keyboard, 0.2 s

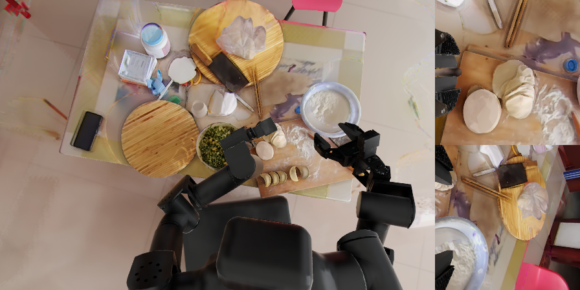R 377 890 200, -31 58 75, 92 0 38, 82. L 126 1032 189, 28 94 22, 45 7 -89, 11. Camera 1149, 0 99 15, 100 0 0

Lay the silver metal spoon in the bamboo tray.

L> d3 r21 w1 x11
